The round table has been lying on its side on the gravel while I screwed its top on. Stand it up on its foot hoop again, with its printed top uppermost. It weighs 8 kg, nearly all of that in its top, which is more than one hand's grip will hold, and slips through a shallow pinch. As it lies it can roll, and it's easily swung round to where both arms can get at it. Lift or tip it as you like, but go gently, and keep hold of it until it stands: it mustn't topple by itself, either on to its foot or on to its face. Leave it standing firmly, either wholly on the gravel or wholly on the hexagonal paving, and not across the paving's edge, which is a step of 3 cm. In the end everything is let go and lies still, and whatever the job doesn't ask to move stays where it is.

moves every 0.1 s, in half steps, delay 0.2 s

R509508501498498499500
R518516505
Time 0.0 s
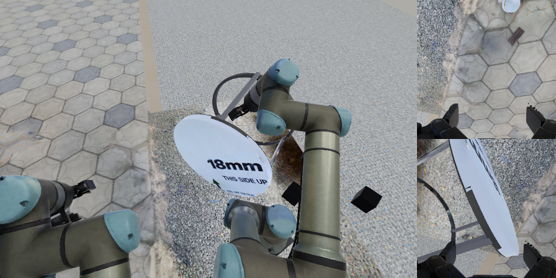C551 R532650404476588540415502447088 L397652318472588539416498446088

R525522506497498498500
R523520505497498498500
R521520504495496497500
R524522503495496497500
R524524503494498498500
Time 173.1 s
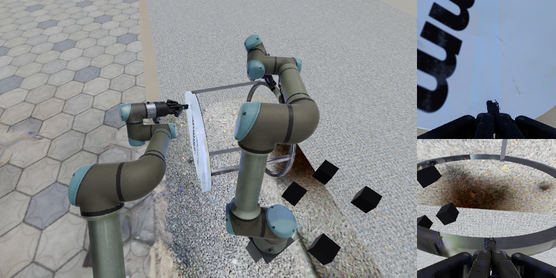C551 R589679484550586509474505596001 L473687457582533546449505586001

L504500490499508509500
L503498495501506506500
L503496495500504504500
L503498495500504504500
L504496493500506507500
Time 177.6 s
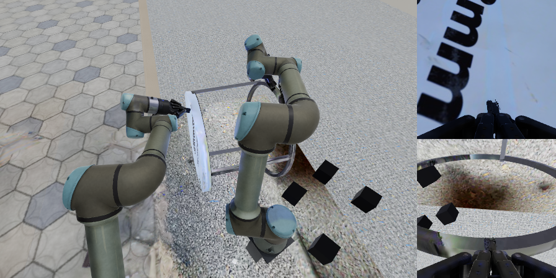C551 R589679484550586510474505596001 L476689452582547534462500592001

R501504498
R501504498
R501504498
R501504498
R501504498
R503504499
R503504499
R503504499 L504500498
R503506499 L506500499
R503506499 L506498499
R503506499 L508496498
R503506499 L508498498
R503506499 L508498498
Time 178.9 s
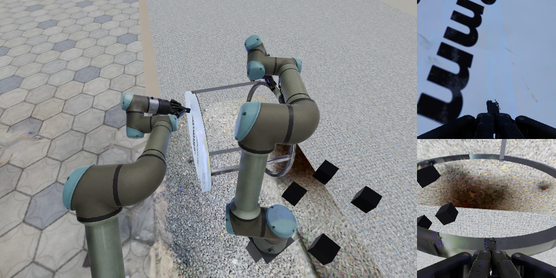C551 R589679484550586510473504596001 L476689452581547534461500592001

R503506499 L508498498
R503506499 L508498498
R503506499 L508498498
R503506499 L508498498
R503506499 L508498498
R503506499 L508498498
R503506499 L508496498
R503506499 L508496498
R504506498 L508496498
R504506498 L510494499
R506506499 L510494499
R506506499 L513492499
R507508500 L513492499
R507508500 L514492500
R509506501 L514490500
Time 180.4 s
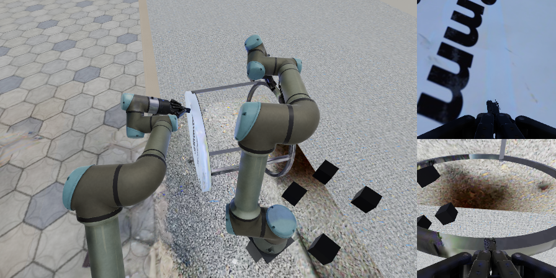C551 R590679484550586510473504596001 L476689453581548534461500592001

R510506499 L516490501
R512508503 L520488498
R513508501497502501500 L521486501
R515510502 L525484502
R520506506 L528480504
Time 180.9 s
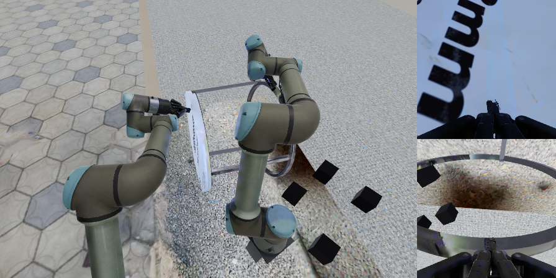C551 R590680484550586510473505596001 L476690452581548534461500592001

R500500500500500500500 L500500500500500500500
R500500500 L500500500
R479494492 L482512495
R472494492 L488510497
R483494497 L492506497
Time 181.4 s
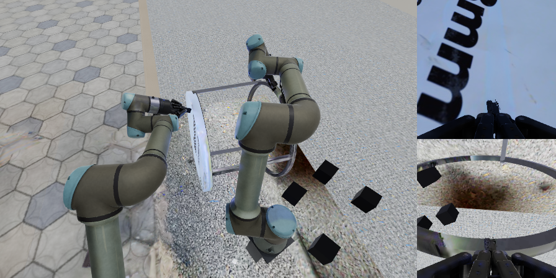C551 R589680484550586510473505596001 L476690453581548534461501592001

R491496499 L498504499
L498504499
hold
R502498501 L500502500
R503496502
R505496503 L502500501
R504496505
R504498505 L504498500501502498500
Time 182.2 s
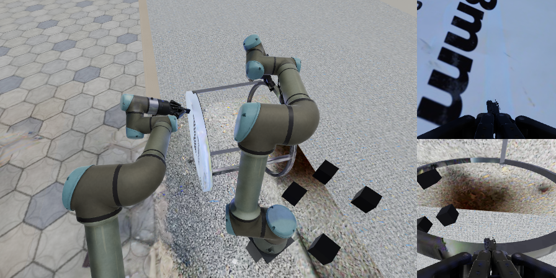C551 R588679483550586510473504596001 L475690452581548534461501592001

R504500505 L504498500
R505500503501500498500 L504496500
R503502502 L503498502
R503504502 L503498502
R502504501 L503498502
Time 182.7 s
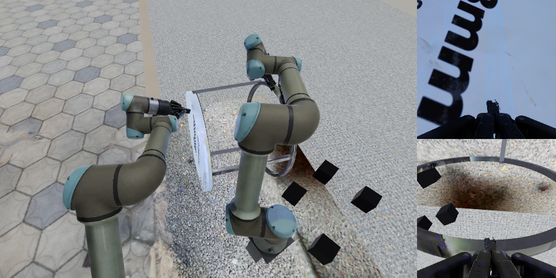C551 R589678484550586510473504596001 L476690452582547534462501592001

R502506501 L504500500
R502506501
hold
hold
hold
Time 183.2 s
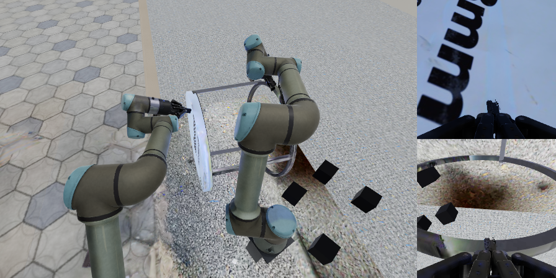C551 R589679484550586511473504596001 L477690452582547534462501592001

R502502501 L500500500
R504502500 L499498502
R506500502
R505500503 L499496502
L500498500502500501500
R503500502 L500496500
R503500502
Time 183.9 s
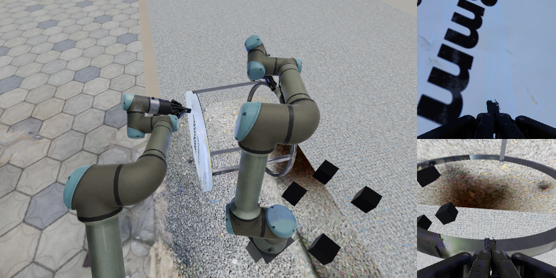C551 R590679484550586510473504596001 L477690453582547534462501592001

R505500503500502500500 L502494501
L502494501
R502500501 L502494501
R503502499 L502494501
R503504499 L503494502
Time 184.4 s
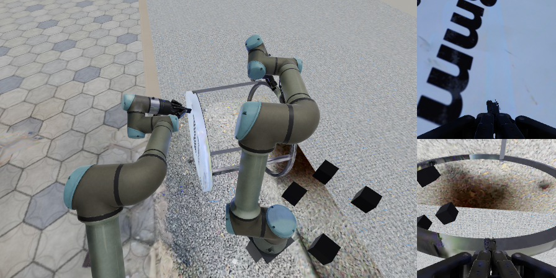C551 R590679485550586510474504596001 L477690453581547534462500592001

R503504499 L504494500
R504504498 L503494499
R500500500 L500500500
R500500500
R498498499
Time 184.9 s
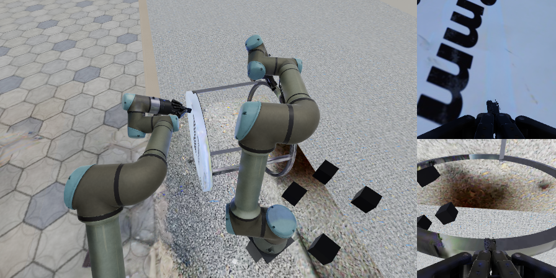C551 R590680485550586510474504596001 L477690453581547534461500592001

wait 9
L501500498
L503500499
hold
R500500500
hold
R500502500
hold
hold
hold
hold
hold
hold
hold
hold
L503498499
R501502498 L503498499
L504498500
L504498500
L506496499
L506496499
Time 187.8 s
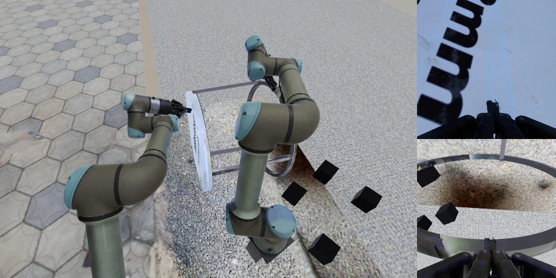C551 R590680484551586510474504596001 L477690453581547534461500592001

R503502499 L506496499
L506496499
L506496499
L506496499
L506496499
L506496499
L506496499
L506496499
L506496499
L506496499
L506496499
L506494499
L507494500
R503502499 L507494500
R503502499 L508492498
R503502499 L508492498
R503502499 L508492498
R503502499 L508492498
R503502499 L508492498
R503502499 L508492498
R503502499 L508492498
R503502499 L508492498
R503502499 L508492498
R503502499 L508492498
R504502500 L508492498
R506502499 L508492498
R506502499 L508492498
R506502499 L508492498
R506502499 L508492498
R506504499 L508492498
R506504499 L508492498
R506504499 L508492498
R506502499 L508492498
R506502499 L508492498
R506504499 L508492498
R506504499 L508492498
R506504499 L508492498
R506502499 L508492498
R506502499 L510492499
R506504499 L510492499
R506504499 L510492499
R506504499 L511492498
R506504499 L511492498
R506502499 L511492498
R506504499 L510492499
R506504499 L510492499
R506504499 L510492499
R506502499 L511492498
R506502499 L511492498
R506504499 L510492499
R506504499 L510492499
R506504499 L510492499
R506504499 L511492498
R507504500 L511492498
R507504500 L510492499
R507504500 L510492499
R507504500 L510492499
R507504500 L511492498
R507504500 L511492498
R507504500 L510492499
R507504500 L510492499
R507504500 L510492499
R507504500 L510492499
R507504500 L511492498
R507504500 L511492498
R507504500 L511492498
R507504500 L511492498
R507504500 L511490498
R507504500 L513490499
R507504500 L513490499
R507504500 L513490499
R507504500 L511490498
R506504499 L511490498
R506504499 L511490498
R506504499 L511490498
R507504500 L511490498
R507504500 L511490498
R507504500 L511490498
R507504500 L513490499
R507504500 L513490499
R507504500 L513490499
R507504500 L513490499
R507504500 L513490499
R509504501 L513488499
R509504501 L514488500
R509504501 L514488500
R509504501 L514488500
R507504500 L513490499
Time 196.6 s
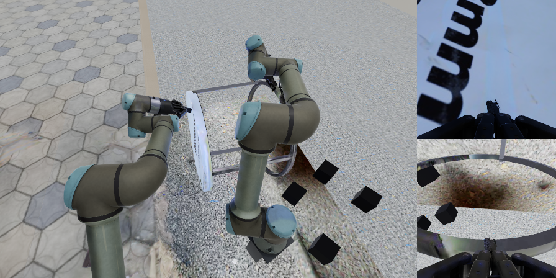C551 R591680484550586510474504596001 L477689453581548534461500592001

R507504500 L513490499
R507504500 L513490499
R507504500 L513490499
R507504500 L513490499
R507504500 L513490499
R507504500 L513490499
R507504500 L513490499
R507504500 L513490499
R507504500 L513490499
R507504500 L513488499
R509504501 L514488500
R509504501 L514488500
R509504501 L515488498
R509504501 L515488498
R511504502499500502500 L515486498
R511504502 L517486499
R500500500 L500500500500500500500
R500500500 L500500500
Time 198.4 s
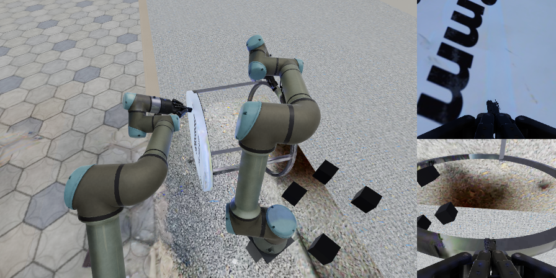C551 R591680484550586510473504596001 L477689453581548535460500592001

L498502499
R496500500
L494504498
L497504501
hold
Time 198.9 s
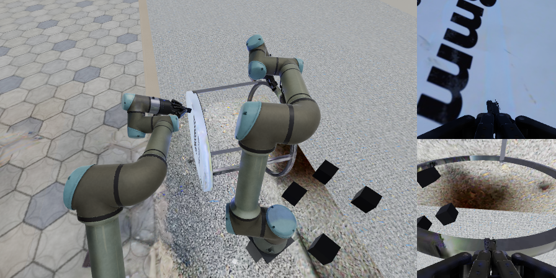C551 R591680484550586510474504596001 L477690453581548535461500592001

hold
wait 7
R500498500502500494500 L502500501
R501496498503500488500 L502498501
R501498498505500482500 L502498504
R502500497506500480500 L502498504
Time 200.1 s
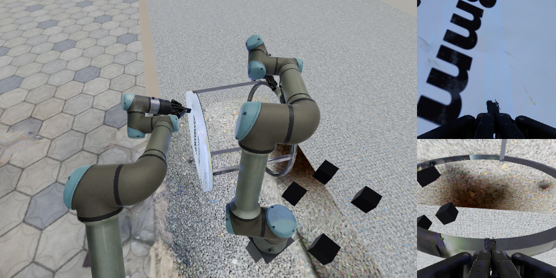C551 R591679484553584511474504596001 L477690453581548535461500592001

R501498498504500486500 L503498502
R502498497505498489500 L503498502
R501496498504500490500 L503498502
R501500498503500492500 L503498502
hold
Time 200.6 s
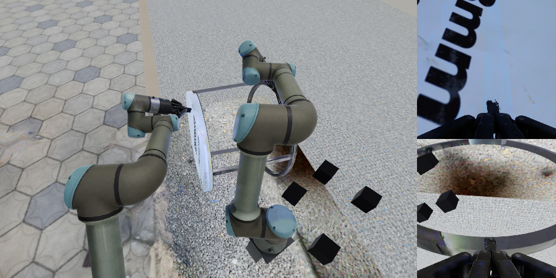C551 R591679484562577514474504596001 L477689454581548535461500592001

R503504499
R503504499
R503504499 L502500501
hold
R503504499
R503504499
L502500501
hold
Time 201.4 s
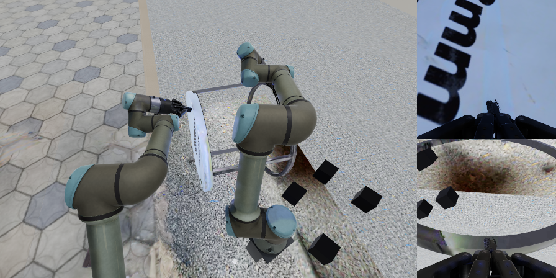C551 R591679484563576514474504597001 L477689454581548534461500592001

hold
L503500499
R500502500
L504500498
L504500498
L504500498
L504500498
L504500498
L504500498
L504500498
L504500498
L504500498
R501504498 L504500498
L506498499
R501504498 L506498499
R501504498 L506498499
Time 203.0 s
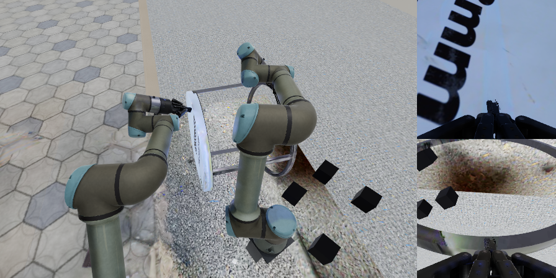C551 R591679484563576514474504597000 L477689454581548535460500592001

R501504498 L507496497
R503504499 L507496497
R503504499 L507496497
R504506498 L508496498
R504506498 L508496498
R504506498 L508496498
R504506498 L507496497
R504506498 L507496497
R504506498 L508496498
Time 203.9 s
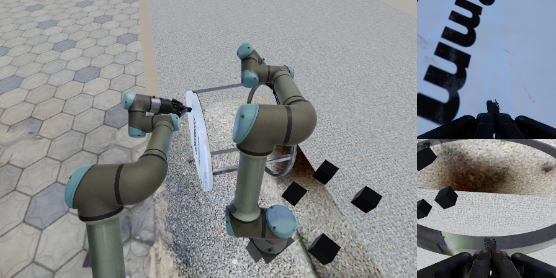C551 R592679484563576514474503596000 L477689454580548535460501592001

R504506498 L508496498
R504506498 L507496497
R504504498 L507496497
R504506498 L508496498
R504506498 L508494498
R504506498 L509494496
R504506498 L509494496
R504506498 L509494496
R504506498 L509494496
R504506498 L509494496
R504506498 L509494496
R504506498 L509494496
R504506498 L509494496
R504506498 L509494496
R504506498 L509494496
R504506498 L509494496
R504506498 L509494496
R504506498 L509494496
R504506498 L509494496
R504506498 L511492498
R504504498 L511492498
R504504498 L511492498
R504504498 L511492498
R504504498 L511492498
R504504498 L511492498
R504504498 L511492498
R506504499 L511492498
R506504499 L512492496
R506504499 L514490497
R506504499 L514490497
R506504499 L513490499
R506504499 L513490499
R506506499 L513490499
R506506499 L513490499
R506504499 L513490499
R506504499 L513490499
R506504499 L511490498
R506506499 L511492498
R506506499 L511492498
R506504499 L511492498
R506504499 L511492498
R504504498 L511492498
R504504498 L511492498
R506506499 L513490499
R506506499 L514490497
R506506499 L514490497
R506506499 L514490497
R506506499 L514490497
R506506499 L514490497
R506506499 L513490499
R506506499 L513490499
R506506499 L514490497
R506506499 L514490497
R506506499 L514490497
R506506499 L514490497
R506506499 L514490497
R506506499 L514490497
R506506499 L514490497
R506506499499500502500 L514490497
R506506499 L514490497
R506506499 L513490499
R506506499 L513490499
R506506499 L513490499
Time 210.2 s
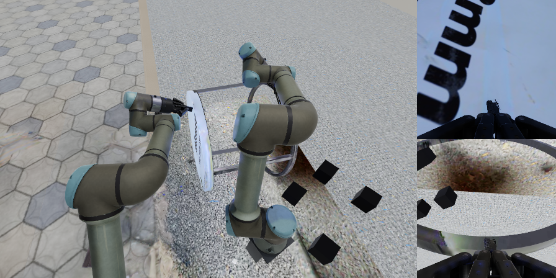C551 R593679484562577515474503596000 L479688454580548535460501592001

R506506499 L513490499
R506506499 L513490499
R506506499 L513490499
R506506499 L513490499
R506506499 L513490499
R504506498 L511490498
R504506498 L511490498
R504506498 L511490498
R504506498 L511492498
R504506498 L511492498
R504506498 L511490498
R504506498 L511490498
R504506498 L511490498
R504506498 L511490498
R506506499 L513490499
R506506499 L514490497
R506506499 L514490497
R506506499 L514490497
R506506499 L514490497
R506506499497500501500 L514488497
R506506499 L514488497
R507506500 L515488498
R507506500 L515488498
R507506500 L515488498
R506506499 L514490497
